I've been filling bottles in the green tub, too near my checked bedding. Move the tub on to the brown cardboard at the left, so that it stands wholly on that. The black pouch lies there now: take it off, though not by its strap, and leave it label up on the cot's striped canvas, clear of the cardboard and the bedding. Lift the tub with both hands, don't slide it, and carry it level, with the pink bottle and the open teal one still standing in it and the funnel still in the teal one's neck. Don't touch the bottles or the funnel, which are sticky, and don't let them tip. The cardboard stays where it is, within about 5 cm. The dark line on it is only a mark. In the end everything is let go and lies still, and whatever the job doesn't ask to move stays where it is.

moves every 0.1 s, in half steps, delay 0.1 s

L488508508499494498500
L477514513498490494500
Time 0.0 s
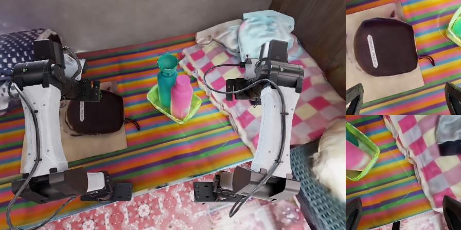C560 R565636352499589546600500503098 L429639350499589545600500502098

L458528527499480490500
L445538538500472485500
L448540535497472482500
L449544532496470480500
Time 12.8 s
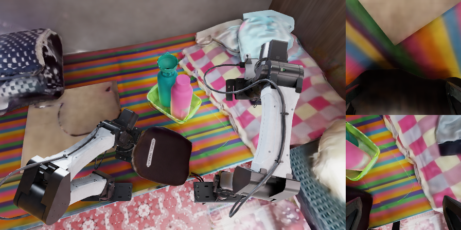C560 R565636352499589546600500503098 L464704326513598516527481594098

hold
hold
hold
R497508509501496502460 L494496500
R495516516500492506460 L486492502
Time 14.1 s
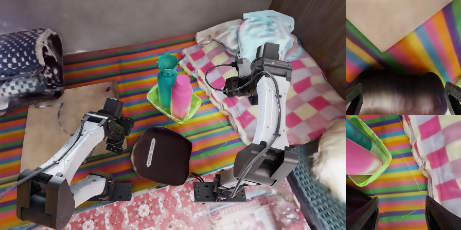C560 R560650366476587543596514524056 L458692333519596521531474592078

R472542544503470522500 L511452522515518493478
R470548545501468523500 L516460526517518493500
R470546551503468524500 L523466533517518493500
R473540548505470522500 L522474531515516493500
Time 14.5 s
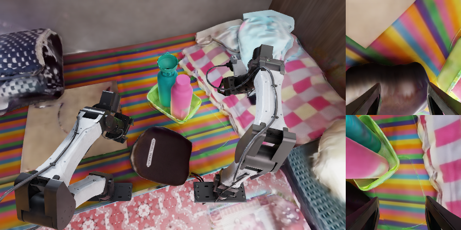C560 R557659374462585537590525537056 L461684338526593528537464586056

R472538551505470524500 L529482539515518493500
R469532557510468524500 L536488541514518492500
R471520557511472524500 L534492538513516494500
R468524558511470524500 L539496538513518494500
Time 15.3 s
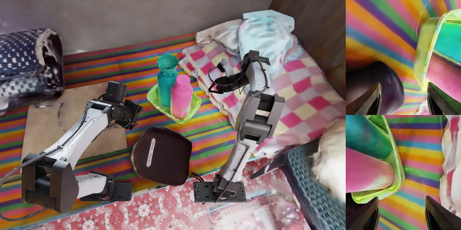C560 R551677389438575521571544555056 L472681354539584539544446572056

R451528553510470524500 L540518536509514495500
R451528544506474521500 L531524526505510496500
R455520537504478520500 L525522520504508499500
R458514534505482517500 L518522511500506500500
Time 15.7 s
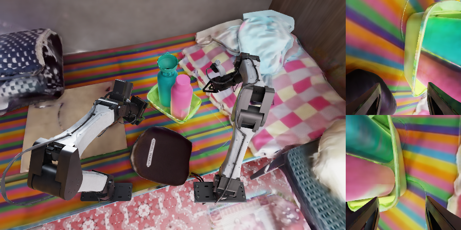C560 R544685395429570510559552562056 L478684361544580541546441567056

R463512530507486515500 L514524506
R467508523504488513500 L512518507501504502500
R472504519504490511500 L510514505
R474502518505492511500 L507514504
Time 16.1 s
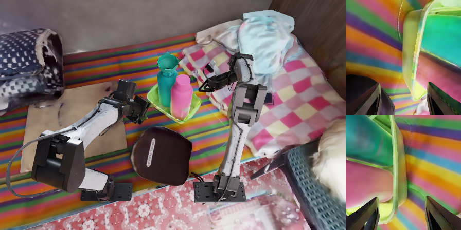C560 R540688397426567505554555564056 L480686362544580540547441566056

R476502518505494511500 L505514503501502502500
R477502515503494510500 L507512502
R477502513501494510500 L507514502
R477504513501494510500 L504514501500502500500
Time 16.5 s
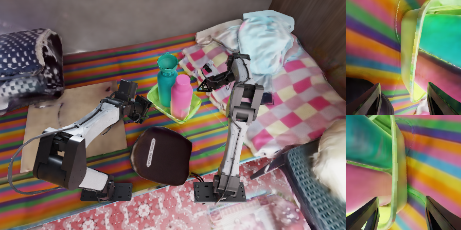C560 R538690399425566502552556565056 L481687364545580541547440565056

R481500512503494510500 L502512499
R485496511504496507500 L501512496
R486494510506496506500 L498514494
R488492510506498506500 L498514492
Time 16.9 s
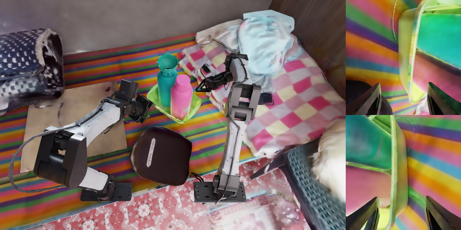C560 R537691399424565501550558564056 L482687364546579541547439564056

R488492510506498506500 L498514492
R488492508506498506500 L498514492
R490494507506498506500 L498514492
R494496506 L498512492
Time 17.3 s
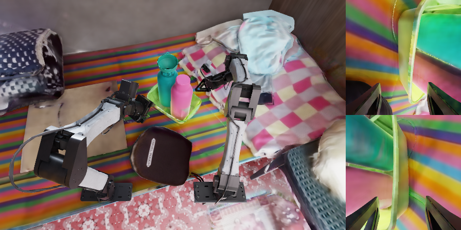C560 R536690399423564501549558565056 L482688364546579541547439564056

R497498505 L498508494
L499504496
hold
hold
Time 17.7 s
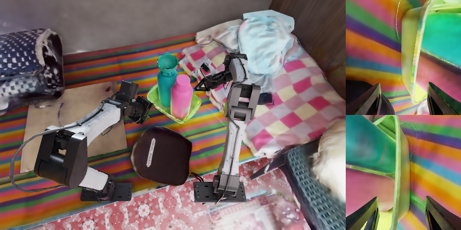C560 R536689400422563502548558566056 L482689364545579540547440565056

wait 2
R496504499498500499500 L504502505
R489506499496500499500 L509506510
R475512501491502499500 L520516523
R461516503487502498500 L529520535
R450520501482504497500 L535524546501500502500
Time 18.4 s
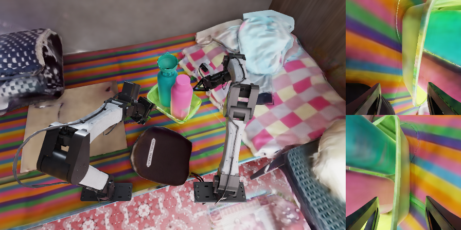C560 R533691400422563500547558566056 L484693365546580538549441564056

R450524501484504496500 L537514552
R465518500486506496500 L527500548506496498500
R475522493486506496489 L521500542506494498490
R483528491486506496489 L518500538506494498490
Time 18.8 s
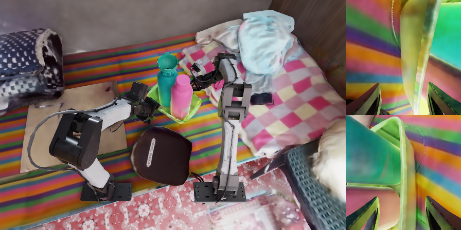C560 R525693402422563499547559566051 L489698369546581536551442564051

R485530486484506496495 L517502537506494498495
R485526486487504498500 L516502531504494499500
R490522486489504497500 L513498529503494497500
R490520486489504497494 L511496530503494497493
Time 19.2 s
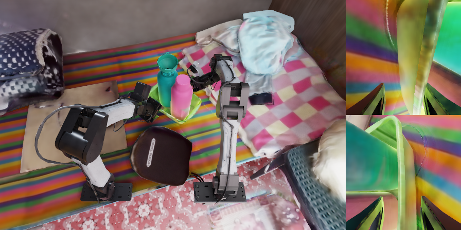C560 R522696402422563498548560564046 L491702371546581537551442564047

R492518486489504497494 L511494530503494497493
R490516486491504497500 L513496528504494499500
R490514488491504497500 L512500526504494499500
R494508487491504497500 L510496524504494499500
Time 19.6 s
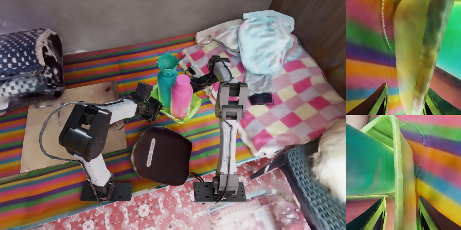C560 R520698402422563498548561563040 L493704373546581537551442563040

R498504488493502496500 L505490522504494499500
R503504489493502498500 L504486520504494499500
R503504489493502498500 L502486520504494499500
R503504489493502498500 L502486520504494499500
R503504489493502498500 L504486520504494499500
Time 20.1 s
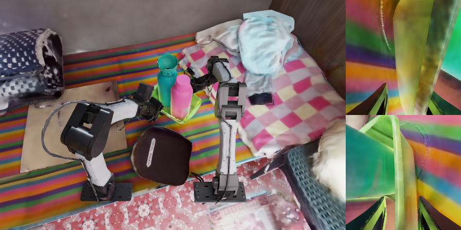C560 R519699402422563498548561563040 L493704373546581537551442563040

R503502489495502497500 L503486518503496497500
R502500493 L502490512
R503494497 L500496506
R502488501
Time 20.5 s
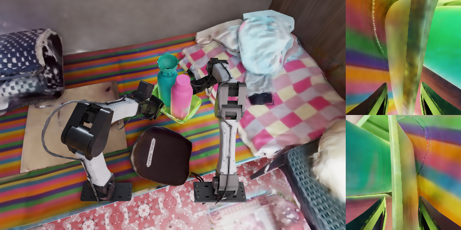C560 R520701400423563496549564560040 L494703375546580539549440564040

R501488502
R501488502
R501486502
R501486502
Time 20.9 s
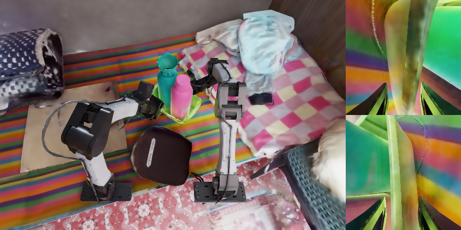C560 R520700400423564496549563560040 L494703375546580539549440564040

R501490502
R501496502
hold
hold
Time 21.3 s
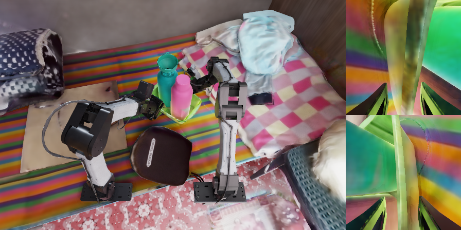C560 R520699400423564497549563561040 L494703375546580539549440564040

hold
R496506501500500500493 L502498499500500500493
R492510500500500500493 L502498501500500500493
R491508499498500501488 L501498502500500500488
R493504496496500499491 L500498500501500502491
R496500499496502501488 L499500498499500502487
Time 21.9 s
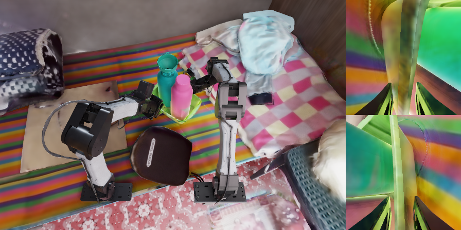C560 R519700400423564497549562561025 L494702376546579540549440563026

R498500501498502501491 L499500498498500501491
R498500501498502501491 L498500501498498501491
R500498500498502501494 L501498502500500500494
R505496503496504501492 L499496502502500499492
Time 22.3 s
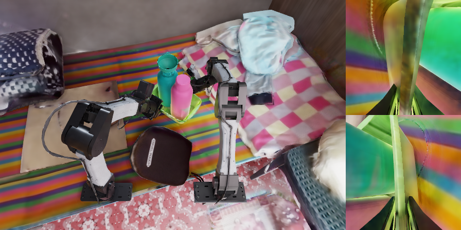C560 R519700400423564497550562560016 L494702376546580539549441564016

R507494504495506504492 L497494503502500499492
R514484510495512506485 L496484507506500500485
R517474516492516509485 L497476509508500500485
R518454519495518512486 L501456516511500496485
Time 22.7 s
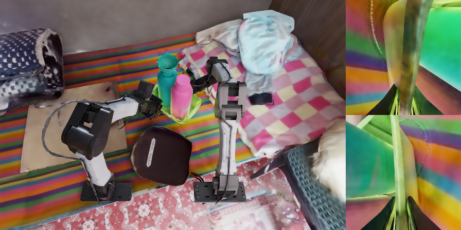C560 R519700401424565498550561562015 L494702376546580539549441564016

R518434526496520516490 L503436522517500495490
R518420524496520514490 L503420522517500495490
R520406523496520514490 L502406520517500495490
R517394522498518515490 L501392518519500492490
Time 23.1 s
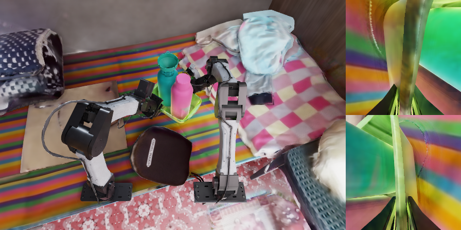C560 R519698401424565498550561561015 L494700376545581538549442565015

R517390520496518516490 L501384516520500492490
R517398520496518516490 L501392516520500492490
R516410518496518516490 L500402515521500494490
R515428516495518516490 L500420513519500494490
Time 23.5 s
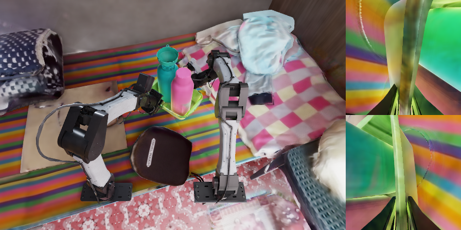C560 R519689402425566499551559562015 L494692377545580539549441564015

R515438516495518516490 L498428513519500494490
R515444516495518516490 L500434513519500494490
R515444514493518517490 L499434511519500492490
R515444514493518517490 L499434511519500492490
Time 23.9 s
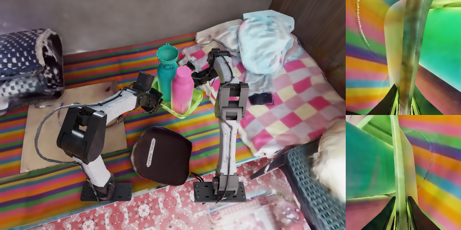C560 R519689402425566499551559562015 L494692377545580539549441564015

R515444514493518517490 L499434511517502495490
R515446514493518519490 L499436511517500495490
R515446514493518519490 L500436513519500494490
R515452514493518517490 L499442511517500495490
R514458512493518517490 L499446511515500495490
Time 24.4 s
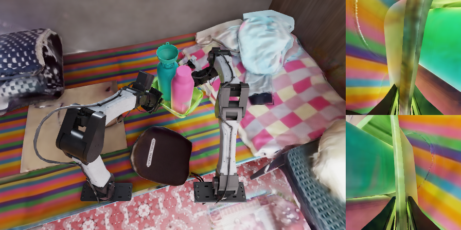C560 R519687402425566500551559563015 L494690377545580540549440564015

R514458512491518517490 L499446511515500493490
R514460512491518517490 L499446511515500493490
R514460512491518517490 L499448509515500493490
R514460512491518517490 L499448509515500493490
R506466513491518517490 L490454509515500495490
R500470513491518517490 L482460510513500496490
R481472512489518518490 L461464510513502496490
R466478511484518517490 L444470507511502495490
R448482508484518515490 L426474504511502495490
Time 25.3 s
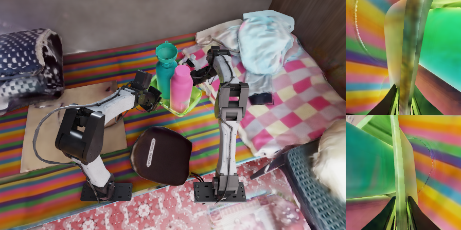C560 R516686404424565503551557564015 L490690379545579542550439561015

R439486504481518514490 L414478499508504493490
R456484501479518515490 L432478496506504492490
R459484502479518513490 L433476493506504492490
R455482503479518513490 L427476495506504492490
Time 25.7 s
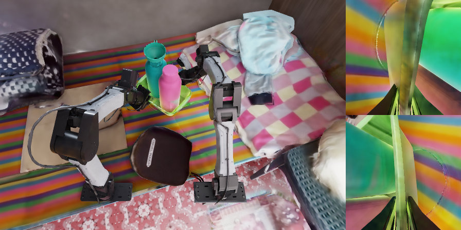C560 R505687405424565504551557564015 L479690380545579542551439560015

R449480505481518514490 L419476495508504493490
R445480504481518512490 L414476493508504493490
R447480504479520513490 L414478491508504491490
R451480504479520513490 L416478492508504491490
